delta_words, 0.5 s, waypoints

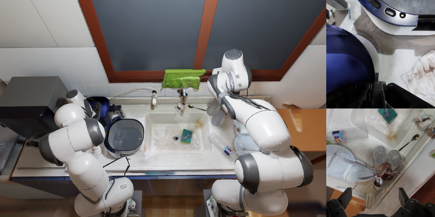R 375 881 668, 23 96 14, -51 0 86, 88. L -490 1160 630, 3 100 4, 3 4 -100, 6. Camera 1277, 0 84 54, 100 0 0

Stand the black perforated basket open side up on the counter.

R down 1 near 1 tipaway 0 close 1 L right 4 down 14 near 2 tipaway 1 ccw 1 tipright 1 close 1
